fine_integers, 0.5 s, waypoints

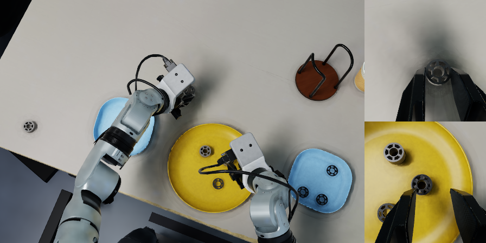R 327 -34 48, 37 48 -79, 79 -61 0, 35. L 435 133 30, 64 -35 -69, -48 -88 0, 25. Camera 89 -7 1017, 27 12 -96, 41 -91 0
32694,-3363,4808,-24557,-12032,-8296,3480,43489,13275,3038,26349,-6701,11333,2533

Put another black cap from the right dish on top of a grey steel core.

32772,-10488,5928,-27749,-7623,-7176,3603,36607,8596,5821,25452,-7943,11169,1416
